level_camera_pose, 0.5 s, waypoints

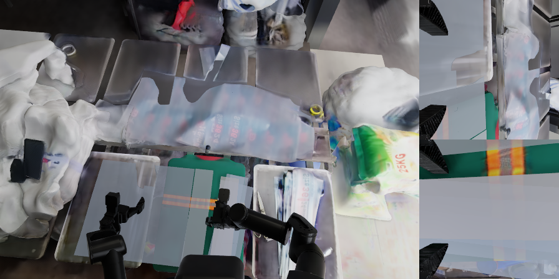R 81 1429 309, 13 99 -1, 98 -13 -16, 105. L -347 1297 421, 17 60 78, 98 -3 -19, 105. Camera 1425, 1 88 48, 100 -1 0
R520857327513599499598487484105 L413824355517560578598497481105

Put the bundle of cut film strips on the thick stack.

R536858325509600500598491484105
